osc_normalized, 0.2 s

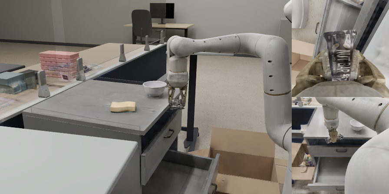R 576 6 42, 0 0 -100, 96 28 -1, 48. Camera 293 1282 520, 31 -90 -32, -95 -32 -1

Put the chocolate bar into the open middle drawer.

[-0.146, -0.037, -0.095, 0.000, 0.000, 0.000, 0.93]
